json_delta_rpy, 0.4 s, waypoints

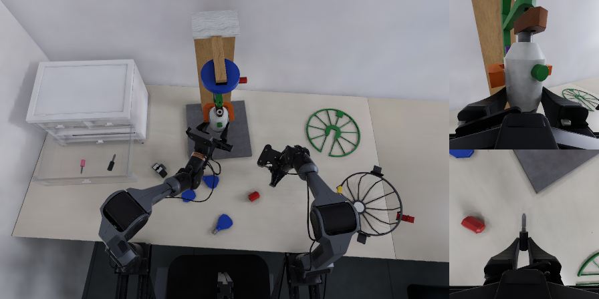R 334 -197 65, 11 13 -99, 92 -39 5, 15. L 433 26 239, 93 -36 -1, -36 -93 1, 58. Camera -6 -3 1088, 37 0 -93, 6 -100 2

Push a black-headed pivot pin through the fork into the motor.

{"right": {"position": {"x": 78.9, "y": 42.5, "z": 110.3}, "rotation": {"roll": -2.0, "pitch": -23.3, "yaw": 20.0}, "grip": 0.00}, "left": {"rotation": {"roll": 0.0, "pitch": 0.1, "yaw": -0.1}, "grip": 0.17}}
